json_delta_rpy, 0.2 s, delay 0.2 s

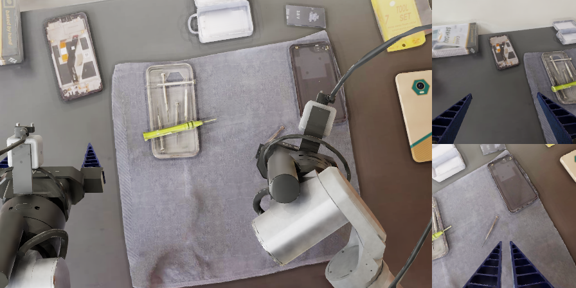R 388 -142 87, 53 -14 -84, -41 -90 -11, 15. L 443 229 113, 81 -11 -58, -14 -99 1, 103. Camera 155 20 1117, 25 -4 -97, -15 -99 0

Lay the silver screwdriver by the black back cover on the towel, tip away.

{"right": {"position": {"x": 2.2, "y": 4.8, "z": 0.0}, "rotation": {"roll": 0.6, "pitch": 0.4, "yaw": -0.6}, "grip": 0.13}}
